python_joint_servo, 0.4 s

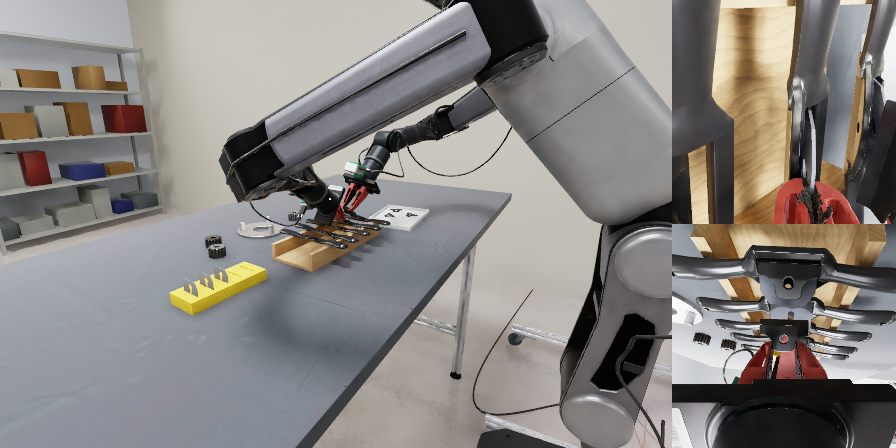R joints 16 129 -56 -25 -37 -10, 383 -114 94, 19 69 -69, -98 15 -12, 22. L joints -13 160 -83 8 34 -62, 383 -75 68, -5 -79 -62, -6 -61 79, 1. Camera -85 760 353, 48 -82 -30, -86 -51 0
right.servo_j([0.281, 2.252, -0.975, -0.435, -0.651, -0.171])
right.gripper.move(0.022)
left.servo_j([-0.220, 2.784, -1.442, 0.145, 0.590, -1.090])
left.gripper.move(0.001)

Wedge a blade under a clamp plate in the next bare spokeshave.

right.servo_j([0.263, 2.273, -0.990, -0.464, -0.651, -0.156])
right.gripper.move(0.006)
left.servo_j([-0.217, 2.793, -1.455, 0.134, 0.591, -1.082])
left.gripper.move(0.000)
